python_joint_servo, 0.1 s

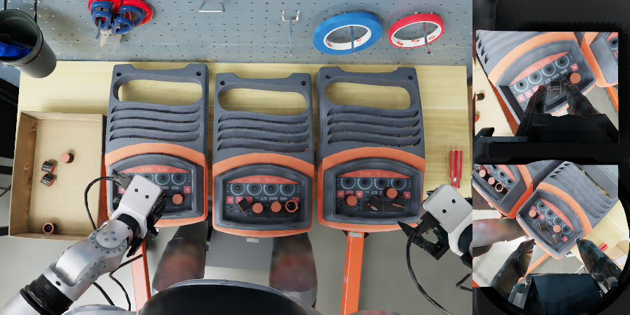R joints -8 -110 68 -5 62 -27 20, 142 -298 158, 36 39 -85, 73 -69 -1, 69. L joints 18 58 -18 -34 -46 35 14, 148 168 107, 46 -23 -86, -47 -88 -2, 30. Camera 153 0 855, 10 2 -99, 3 -100 -2
right.servo_j([-0.132, -1.919, 1.180, -0.092, 1.084, -0.465, 0.341])
right.gripper.move(0.069)
left.servo_j([0.313, 1.007, -0.322, -0.599, -0.799, 0.613, 0.237])
left.gripper.move(0.030)

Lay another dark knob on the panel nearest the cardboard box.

right.gripper.move(0.070)
left.servo_j([0.454, 1.103, -0.148, -0.652, -0.917, 0.568, 0.202])
left.gripper.move(0.036)
